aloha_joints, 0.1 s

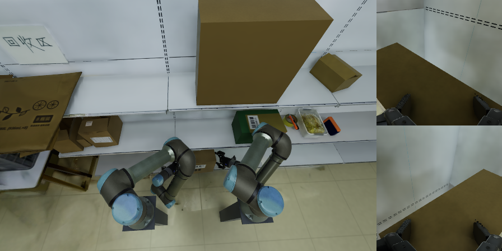R joints 49 14 116 -220 -33 -151, 429 -198 395, 54 64 -55, -68 -5 -73, 88. L joints 41 24 104 -274 -83 58, 407 96 396, 65 -54 -54, 67 5 74, 88. Camera -87 43 1757, 53 -2 -85, -5 -100 -1
[0.717, 0.412, 1.809, -4.784, -1.449, 1.011, 1.00, 0.861, 0.240, 2.031, -3.843, -0.580, -2.633, 1.00]

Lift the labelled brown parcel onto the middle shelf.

[0.669, 0.413, 1.806, -4.789, -1.428, 0.990, 1.00, 0.795, 0.239, 2.065, -3.781, -0.577, -2.737, 1.00]
